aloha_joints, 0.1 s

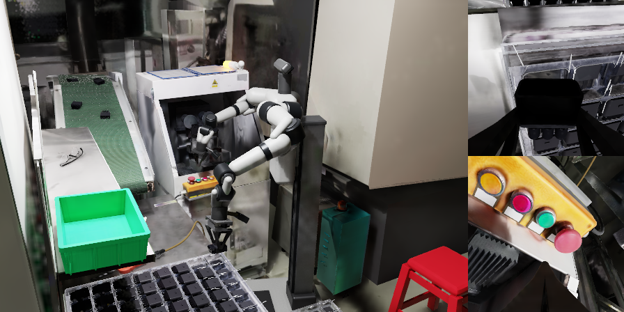R joints -3 76 -16 -130 -50 -26 -70, 384 -258 120, 18 -9 -98, 46 89 0, 0. L joints -9 91 -17 -95 -81 -55 -23, 321 555 136, 8 26 -96, -33 92 22, 49. Camera 374 1802 918, -8 -94 -34, -100 9 0
[-0.153, 1.583, -0.288, -1.663, -1.406, -0.968, -0.399, 0.55, -0.049, 1.325, -0.274, -2.273, -0.874, -0.462, -1.224, 0.00]

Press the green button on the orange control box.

[-0.153, 1.590, -0.289, -1.663, -1.400, -0.957, -0.392, 0.10, -0.043, 1.335, -0.271, -2.279, -0.881, -0.448, -1.210, 0.00]
